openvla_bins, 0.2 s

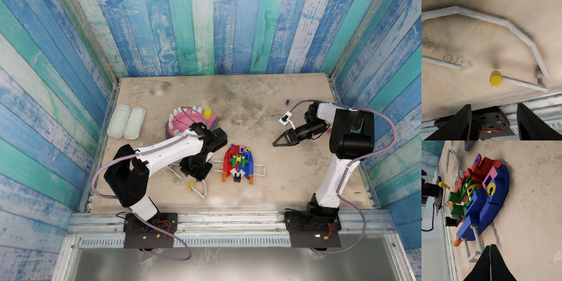R 270 14 967, -84 40 36, 38 -4 93, 0. L -67 136 875, -19 60 77, 88 45 -13, 40. Camera 924, -2 -50 -86

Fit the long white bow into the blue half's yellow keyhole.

128 128 128 128 128 128 0 125 136 138 127 127 128 91
